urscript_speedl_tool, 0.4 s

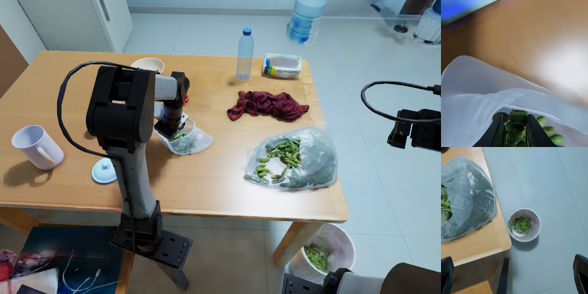R 387 380 290, 17 88 44, 95 -2 -32, 98. L -172 666 548, -22 96 15, 49 -2 87, 20. Camera 698, 0 80 60, 100 0 0

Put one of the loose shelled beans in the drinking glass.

speedl(in_tool([0.000, 0.000, 0.000, 0.00, 0.00, 0.00]), a=5) # right
rq_move(0) # right
speedl(in_tool([-0.001, -0.001, 0.003, 0.00, 0.00, 0.00]), a=5) # left
rq_move(201) # left
